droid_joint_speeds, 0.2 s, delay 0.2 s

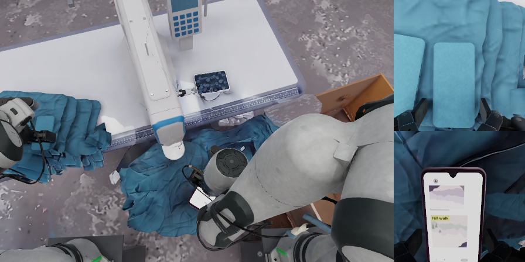R joints 28 13 25 -167 20 183 65, 204 -64 3, -2 10 -99, -53 -84 -8, 89. L joints -2 -2 21 -164 -16 170 36, 373 472 85, 18 -1 -98, -2 -100 0, 77. Camera 66 -11 926, 36 -3 -93, -4 -100 1

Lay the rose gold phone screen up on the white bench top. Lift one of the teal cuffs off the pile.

[0.00, 0.00, 0.00, 0.00, 0.00, 0.00, -0.01, 0.49, -0.01, 0.00, -0.01, 0.01, 0.00, 0.00, -0.02, 0.64]
